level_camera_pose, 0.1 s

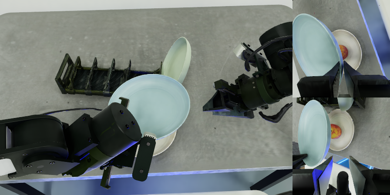R 147 417 260, -59 80 12, 80 59 9, 31. L -31 445 205, 36 79 49, -25 59 -77, 6. Camera 610, 0 82 58, 100 0 0
R537604315441580512580559509031 L492611301536579549475559423006

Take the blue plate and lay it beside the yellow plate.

R535603315440579508580560503030 L491611300534579551468561428000
